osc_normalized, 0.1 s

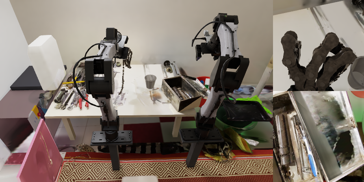R 275 -280 297, 45 -1 -89, -3 -100 0, 94. L 389 159 271, 76 -36 -55, -39 -92 6, 22. Camera -541 120 730, 78 -2 -62, -3 -100 0

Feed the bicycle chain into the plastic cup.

[0.000, 0.000, 0.000, 0.000, 0.000, 0.000, -1.00, 0.016, -0.116, 0.032, -0.016, -0.041, -0.024, 1.00]
